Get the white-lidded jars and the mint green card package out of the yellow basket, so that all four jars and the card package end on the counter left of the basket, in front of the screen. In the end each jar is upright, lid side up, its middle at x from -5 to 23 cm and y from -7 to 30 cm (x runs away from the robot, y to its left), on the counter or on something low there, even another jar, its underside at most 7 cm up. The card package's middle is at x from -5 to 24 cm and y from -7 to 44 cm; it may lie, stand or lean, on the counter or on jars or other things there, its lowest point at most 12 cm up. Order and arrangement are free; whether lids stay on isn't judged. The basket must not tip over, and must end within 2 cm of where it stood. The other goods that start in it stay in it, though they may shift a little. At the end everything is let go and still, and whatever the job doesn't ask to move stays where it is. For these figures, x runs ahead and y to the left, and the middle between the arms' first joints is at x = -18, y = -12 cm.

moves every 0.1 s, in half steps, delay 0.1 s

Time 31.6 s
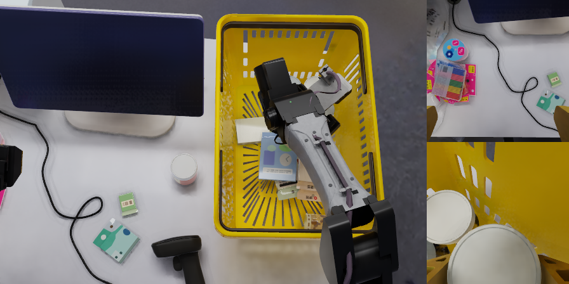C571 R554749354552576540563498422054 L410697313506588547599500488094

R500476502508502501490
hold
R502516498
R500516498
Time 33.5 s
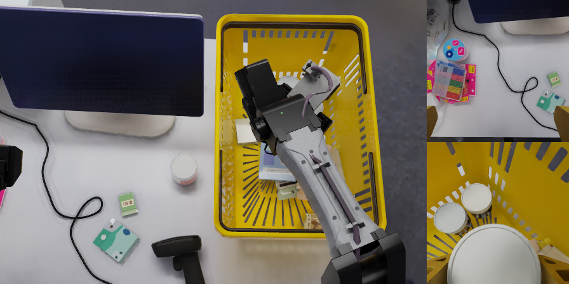C571 R541725344544575550577497437054 L410697313506588547599500488094

R414344438510448503490
R406358435508446503490
R396370433507444505490
R390378431509442507490
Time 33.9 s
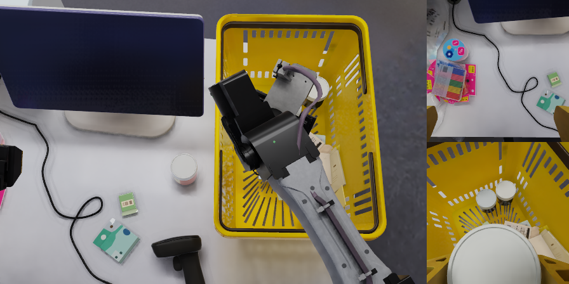C571 R526706334530574560591496459054 L410697313506588547599500488094

R381398427509442507490
R373414424509440507490
R369446426507442507490
R369470428505444507490
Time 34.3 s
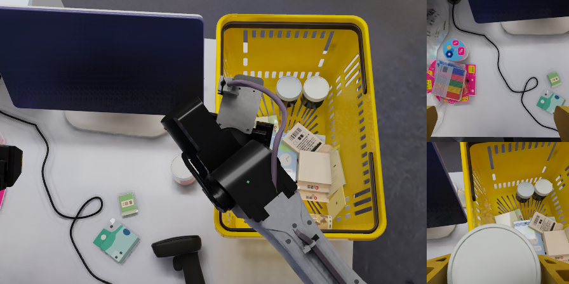C571 R504697323509573567599498489054 L410697313506588547599500488094

R370496434505446507490
R375522437504448503490
R384550436500448500490
R389560439500450500490
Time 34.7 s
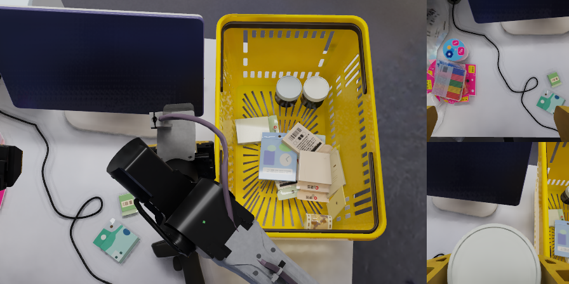C571 R480702314489571569599500515054 L410697313506588547599500488094

R395564439500452500490
R399564442502452502490
R399572444500452500490
R398584446498454498490
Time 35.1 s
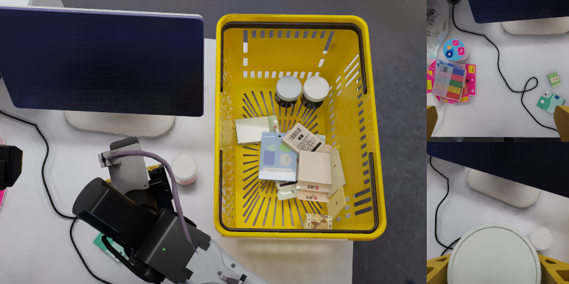C571 R462715306473570566593501537054 L410697313506588547599500488094

R394596451499454496490
R391616453497452494490
R389624453495452489490
R387620454495450491490
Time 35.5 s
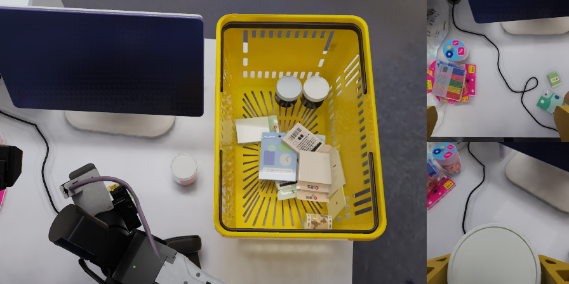C571 R444731300460569560584500555054 L410697313506588547599500488094

R380604460495452493490
R369580468496452499490
R370552478497456504490
R377540483497458506490
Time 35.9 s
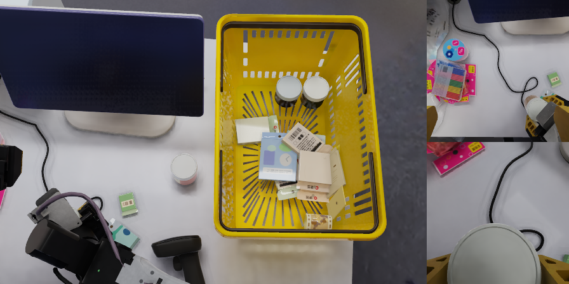C571 R427752296454574549571497570054 L410697313506588547599500488094

R411542486497468506490
R439548488497474506490
R465540489499482506490
R473526490499486508490
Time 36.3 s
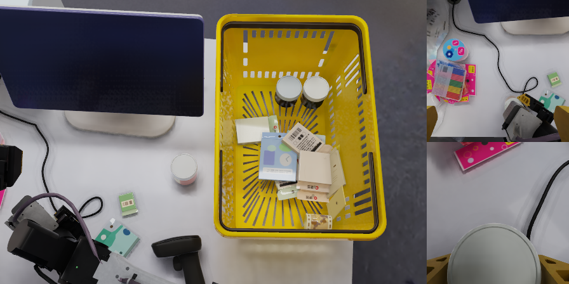C571 R417763295450575543563498577054 L410697313506588547599500488094

R479504491499488508490
R487502488497490504490
R491506489498490502490
R491506489498490502490
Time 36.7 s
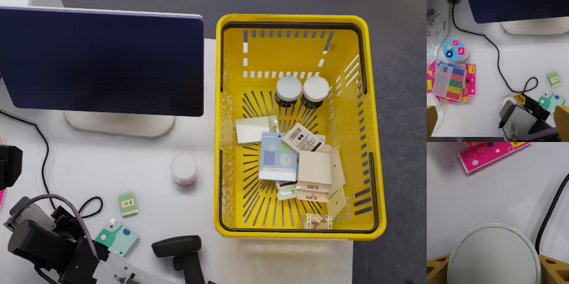C571 R416763296448574543563499578054 L410697313506588547599500488094

R491506489498490502490
R491506489498492502490
R495506489498492500490
R497506492
R499506494
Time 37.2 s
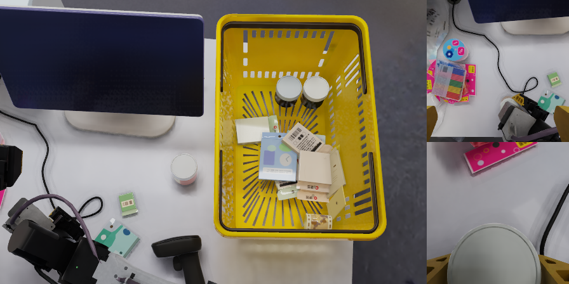C571 R415763295446574541560499580054 L410697313506588547599500488094

R498502498
hold
hold
hold
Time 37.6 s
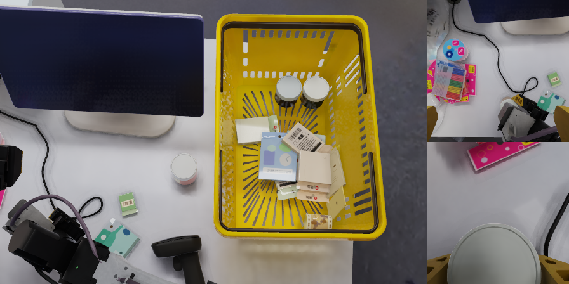C571 R415763294446574540559500581054 L410697313506588547599500488094

R500500500500502500522
R500500500500502500522
R500500500500502500518
hold
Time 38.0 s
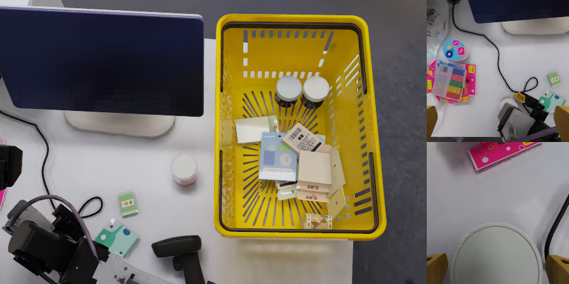C571 R415763294446574540559500581073 L410697313506588547599500488094

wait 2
R500472502501502506500
R499446504505502511500
R514408498506506513500
R534372490506508513500
R573352486510522515500
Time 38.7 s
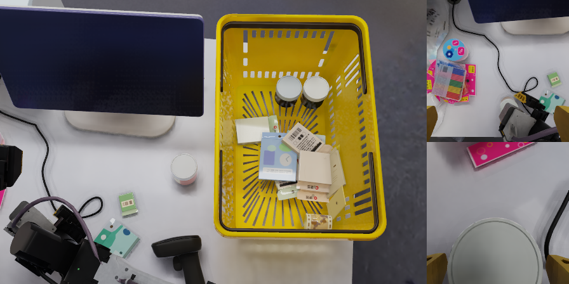C571 R417762293447574541560499580074 L410697313506588547599500488094

R606352480511534520500
R628364495508542513500
R636380512503546508500
R633384534499548504500
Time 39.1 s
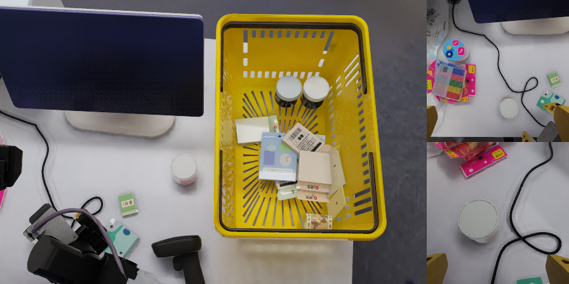C571 R433743290450569552572499570074 L410697313506588547599500488094

R631382544497548504500
R629374560499548508500
R628368566499548510500
R626366566499546510500
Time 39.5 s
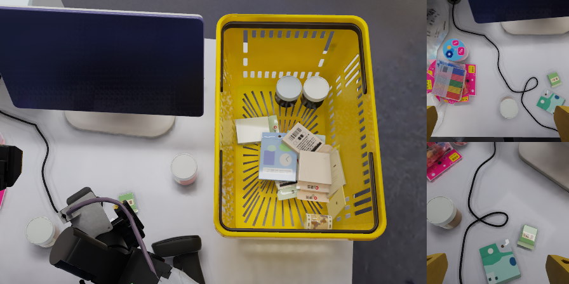C571 R454730295467574558585497553074 L410697313506588547599500488094

R618358565500544514500
R620358565502542518500
R624364565502542518500
R633380564500542518500
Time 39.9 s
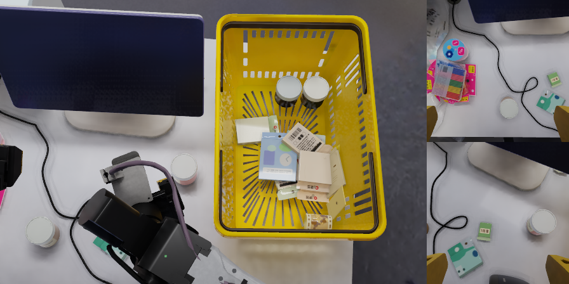C571 R473715305480577561594498533074 L410697313506588547599500488094

R637394565500542518500
R641416562500540518488
R641430560498538518488
R644452556498536518494
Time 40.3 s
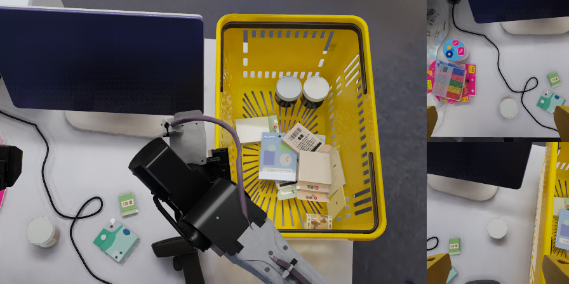C571 R495706318492578562599502510063 L410697313506588547599500488094

R642466558499536520500
R638490555500536518500
R632514556498536518500
R617544558496536516500
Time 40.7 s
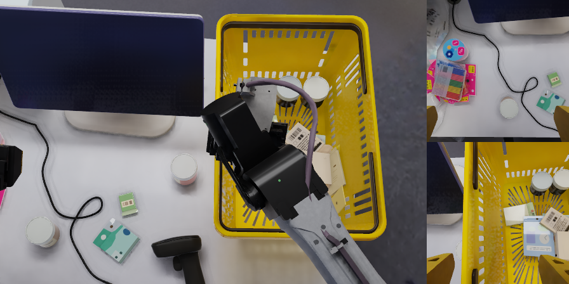C571 R518706330500578562599509488063 L410697313506588547599500488094

R605562559496538516500
R584586562496540514500
R568608566494542511500
R550638565491544507500
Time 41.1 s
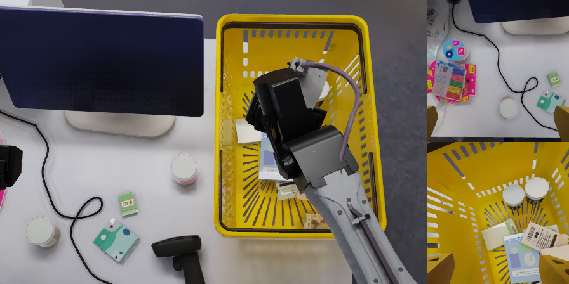C571 R532716343507577563593518469063 L410697313506588547599500488094

R542648564491546505500
R532640559494546503500
R531628557496546501500
R527604554500540500500
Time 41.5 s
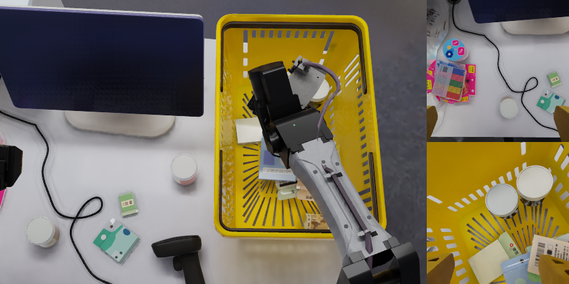C571 R534742353518581556585516450063 L410697313506588547599500488094

R522574562506534501500
R520538557510524501500
R521520553510516501500
R521504537508512501500
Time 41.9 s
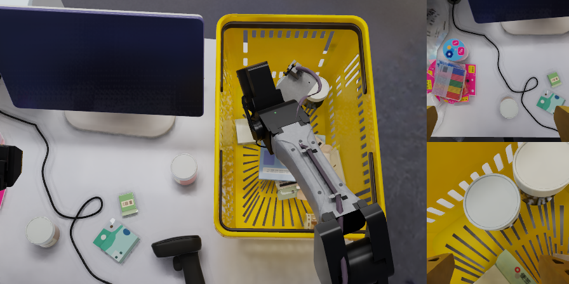C571 R534755361524581553579516440063 L410697313506588547599500488094

R519494523506508501500
R518490515506506501500
R516488512506506499500
R517488510504506499500
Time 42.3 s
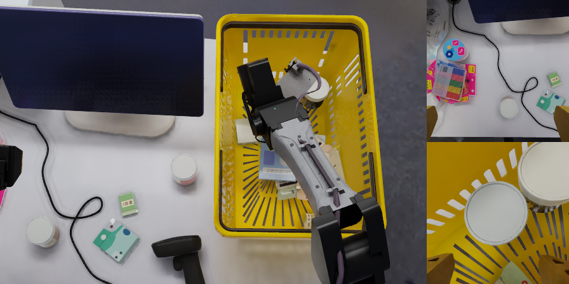C571 R534756363524581554578517440063 L410697313506588547599500488094

R517490508504506499500
R515490508
R512496504
R506496503
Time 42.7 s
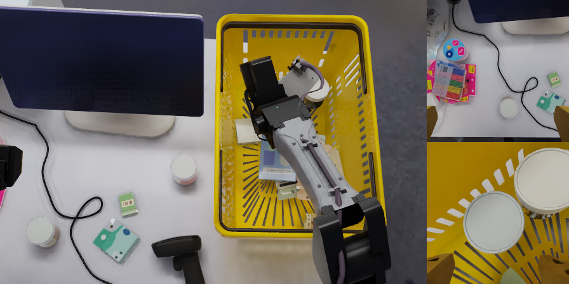C571 R537755364526580554577517438063 L410697313506588547599500488094

hold
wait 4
R499498506502504500500
R502498512506508499500
R507510521506510499500
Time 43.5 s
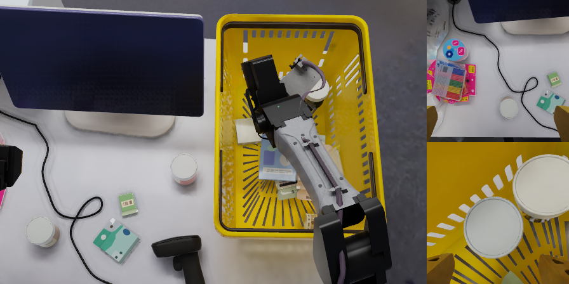C571 R537753365527578556575519437063 L410697313506588547599500488094

R511528520503508496500
R510536515498506498500
R513534512
R511526512
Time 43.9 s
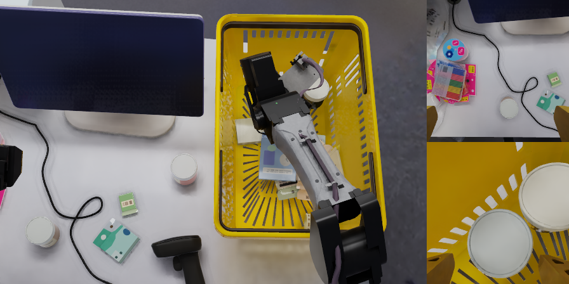C571 R538757369529577556573520435063 L410697313506588547599500488094

R509522509
R509520509
R507522509
R507524509
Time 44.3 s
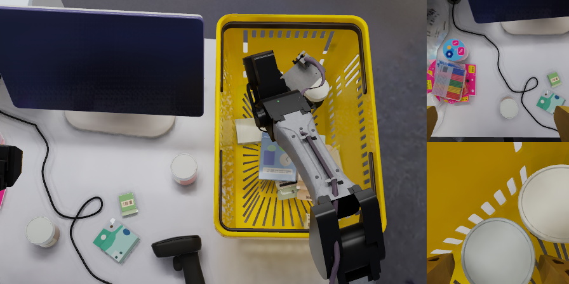C571 R539758370530577556572520434063 L410697313506588547599500488094

R505524507
R502520502
R502514500
R500512500
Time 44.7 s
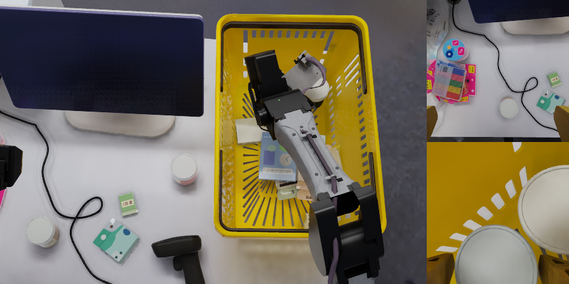C571 R540760371530577556572520434063 L410697313506588547599500488094

R500510500
R500510500
R500508500
R498506500
hold
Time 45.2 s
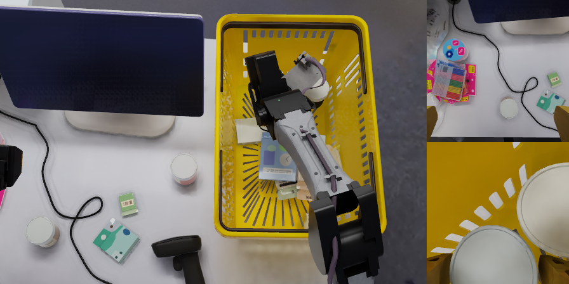C571 R540761371530577556573519434063 L410697313506588547599500488094

hold
hold
R498500500500500500460
R498500500500500500460
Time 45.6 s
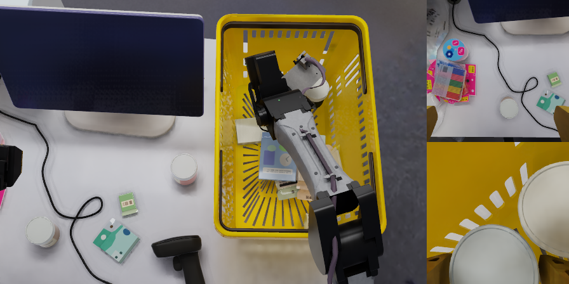C571 R540761371530578556573519434055 L410697313506588547599500488094

R500500500500500500460
R500500498500500500460
R500498500500500500460
R500476498
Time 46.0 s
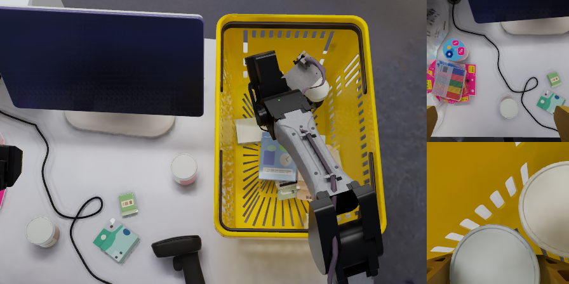C571 R540761371530578556573519434055 L410697313506588547599500488094

R500452500
R496426501
R493408509508500501490
R489416509508502501490
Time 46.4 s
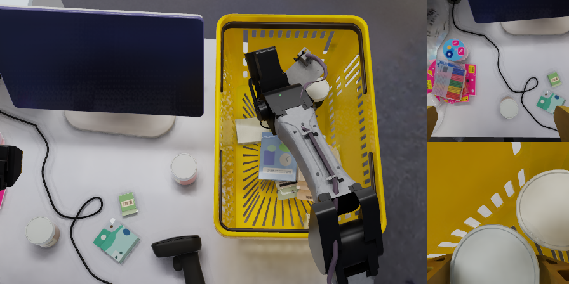C571 R540755371529579554573517434055 L410697313506588547599500488094

R487430506508502499490
R491452505508502499490
R492476501
R495490495
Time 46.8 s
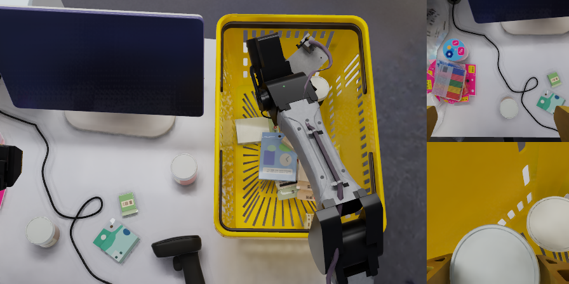C571 R539747372529578556573520435055 L410697313506588547599500488094

R495490495
R495490495
R495490495
R495490495
R496490497
R500490498
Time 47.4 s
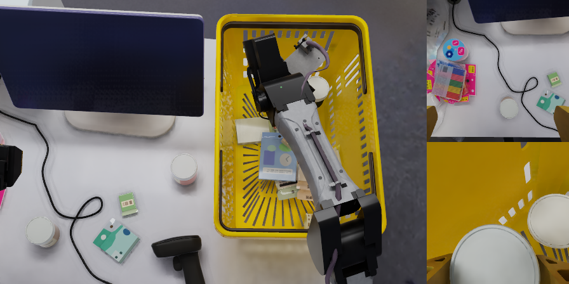C571 R538747372530578556573519435055 L410697313506588547599500488094

R504490501
R502492502
R502492502
R502492502
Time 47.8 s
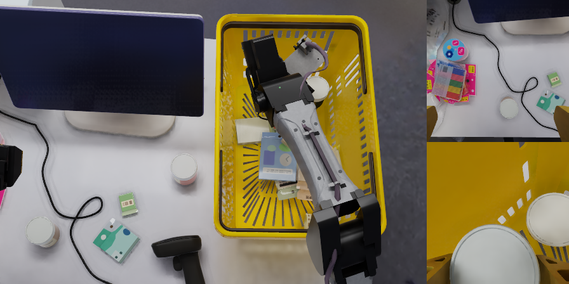C571 R538747372531577556573519434055 L410697313506588547599500488094

R500492502
R502492502
R502492502
R500492502
R502492502
R502494500
R502496500
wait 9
R495472493500498502490
R494448487502496502490
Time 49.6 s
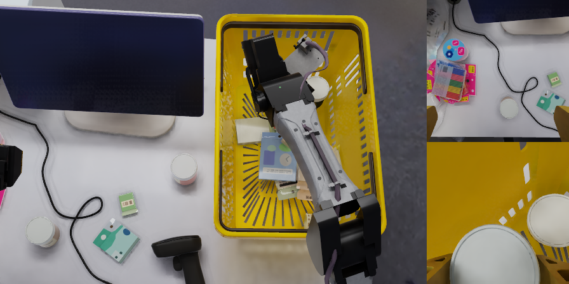C571 R539747371531578555573518434055 L410697313506588547599500488094

R492416456512484504490
R487388430522472505490
R481372399520466501490
R470374391514462498490
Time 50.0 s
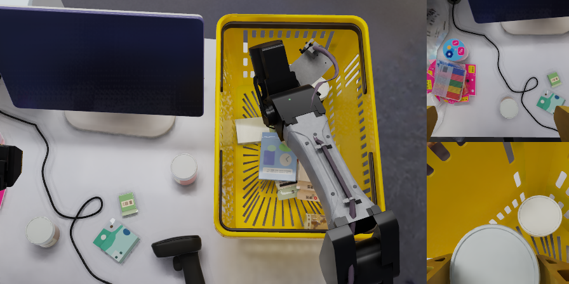C571 R539731362524572565577527442055 L410697313506588547599500488094

R455394399506464497490
R446412408501466496490
R439420413495472495490
R433420416495474495490
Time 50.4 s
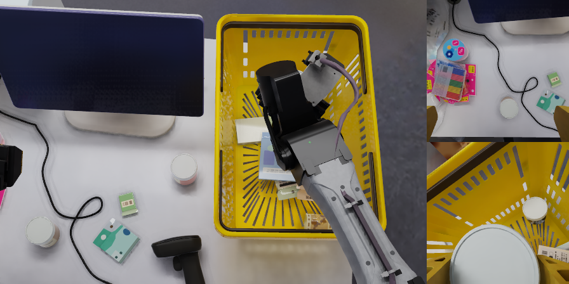C571 R533710345514569571585528455055 L410697313506588547599500488094

R417410428500478498490
R406396433506480503490
R392406433510484503490
R386424436509488505490
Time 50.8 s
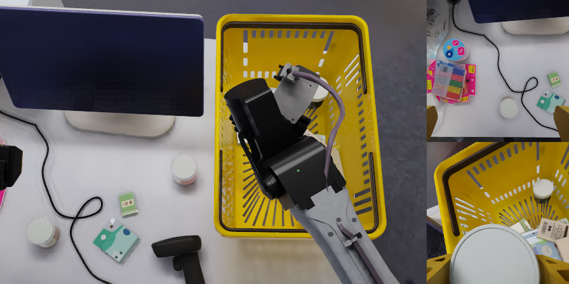C571 R518695332505570571591527467055 L410697313506588547599500488094

R375466443505492505490
R365508453500496502490
R363566467492500497490
R366602476491504495490
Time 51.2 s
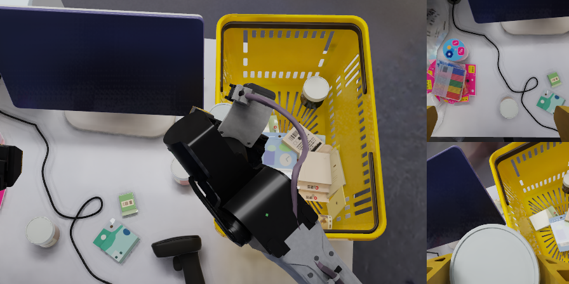C571 R497687320496567574592532476055 L410697313506588547599500488094

R385626486491508495490
R400634493491512495490
R415648501491516495490
R425670502487518490490
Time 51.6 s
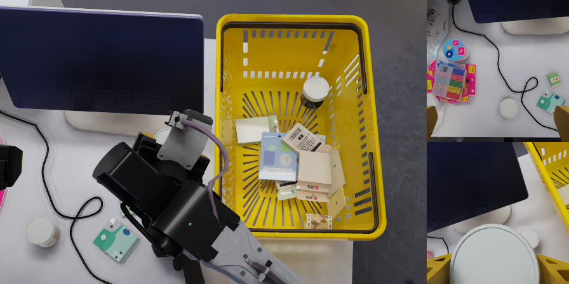C571 R481700317496569572591532474055 L410697313506588547599500488094

R435686505485518488490
R443692506484518488490
R460692511486520486490
R474692515486520486490
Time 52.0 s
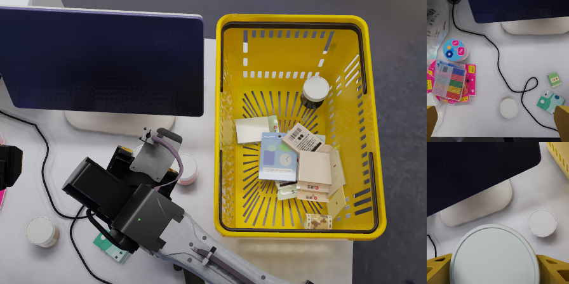C571 R469727318504575567589528464055 L410697313506588547599500488094

R490680515488518486490
R506670513490516485490
R515652508492512485490
R518638504494508485490
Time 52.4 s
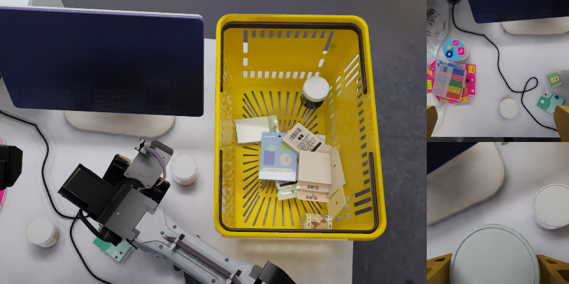C571 R466747320509577563586526457055 L410697313506588547599500488094

R520616501494506485490
R522602499494504485490
R522582499494504485490
R522568499494504485490
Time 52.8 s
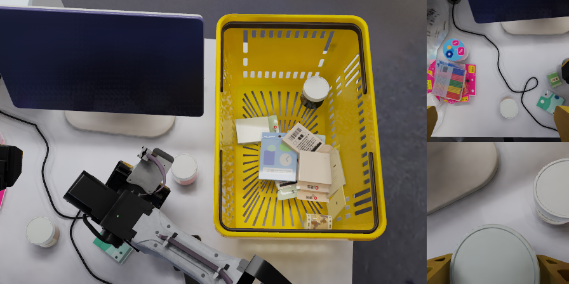C571 R465756321509577563586526456055 L410697313506588547599500488094

R522562499496504485490
R522558499496502485490
R522560499496502485490
R522556499494502485490
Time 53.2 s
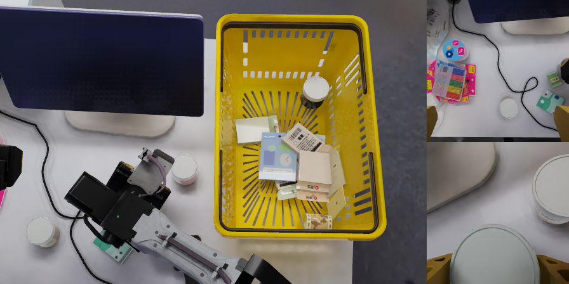C571 R466757321510577563586525455055 L410697313506588547599500488094

R518548500496502487490
R512532500497502492490
R508512499
hold
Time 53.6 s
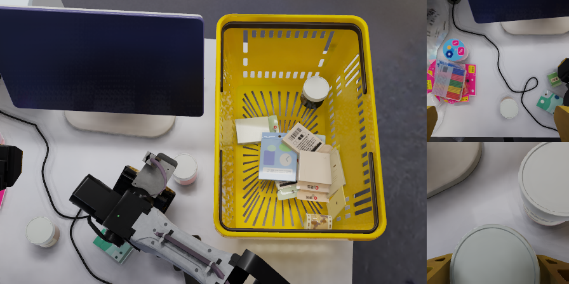C571 R468764321515578561587520454055 L410697313506588547599500488094

hold
hold
hold
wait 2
R500498500500500500521
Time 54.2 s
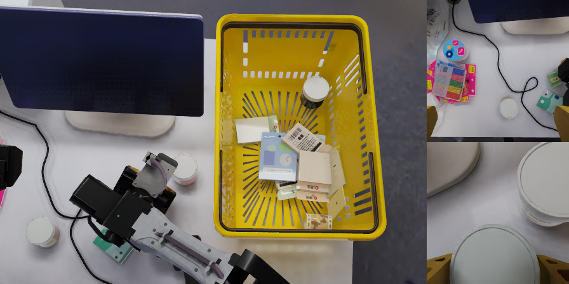C571 R468764321515578561587519454055 L410697313506588547599500488094

R500498500500500500521
R498498500500500502517
R498498498
hold
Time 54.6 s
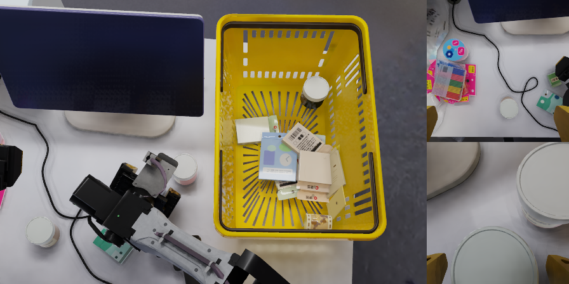C571 R469764321516577562587519454074 L410697313506588547599500488094

hold
R496470497
R496444499501500504500
R494394499503498506500
R487344504509498511500
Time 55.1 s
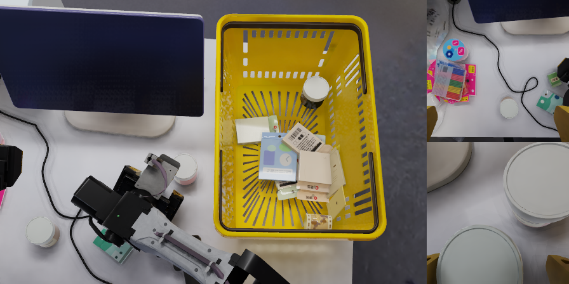C571 R471762319519578559587513453074 L410697313506588547599500488094

R492310497516492512500
R499296492524488513500
R516300484526484503500
R525310479525482497500
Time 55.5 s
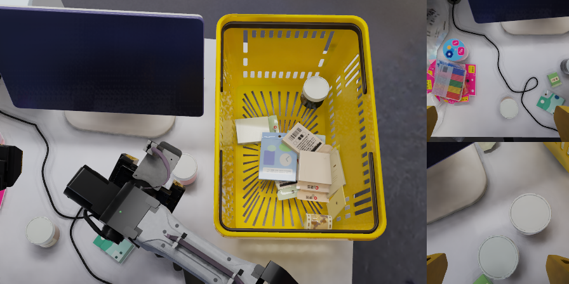C571 R474736319516575564588519456074 L410697313506588547599500488094

R533322480523482493500
R545326484521484493500
R571344499519490493500
R595360513517494494500
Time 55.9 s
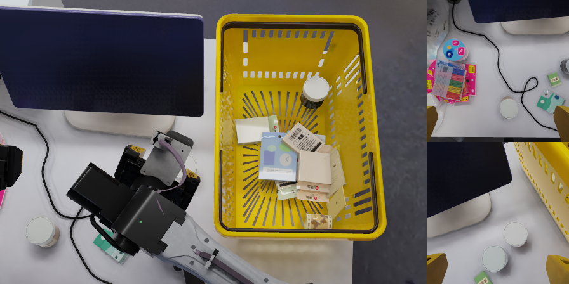C571 R481712316514569571592518464074 L410697313506588547599500488094

R625402531509500493500
R645444544503506490500
R642488552497508490488
R632518552491506489488
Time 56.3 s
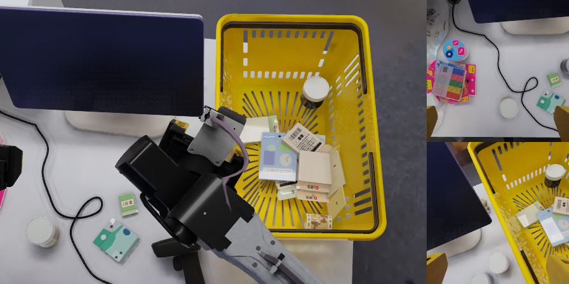C571 R505699323520564574589520459069 L410697313506588547599500488094

R622538555489504490494
R617544558489504492500
R609554559489506492500
R601562562491508493500
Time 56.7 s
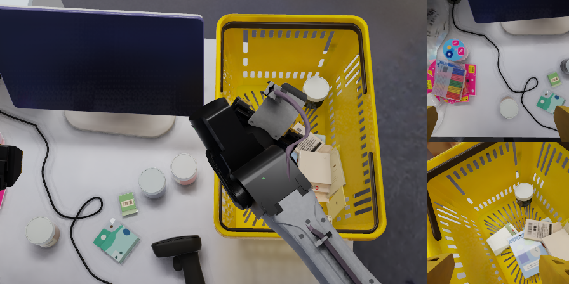C571 R527707335530566569585515449063 L410697313506588547599500488094

R584580566491510491500
R573596570491512489500
R556624576488514486500
R548648577484518484500
